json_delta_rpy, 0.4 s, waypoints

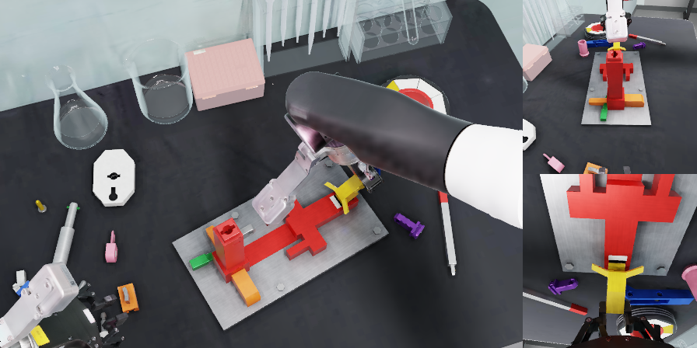R 534 -170 76, 7 -31 -95, 94 35 -4, 20. L 406 217 103, 32 -71 -62, -93 -38 -5, 21. Camera 93 86 1089, 42 -10 -90, -23 -97 0

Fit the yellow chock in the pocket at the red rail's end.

{"right": {"position": {"x": 0.0, "y": 0.0, "z": -4.0}, "rotation": {"roll": 0.4, "pitch": -0.6, "yaw": -0.3}, "grip": 0.00}, "left": {"position": {"x": -1.1, "y": -0.2, "z": -0.5}, "rotation": {"roll": 0.1, "pitch": -0.1, "yaw": -0.2}, "grip": 0.30}}
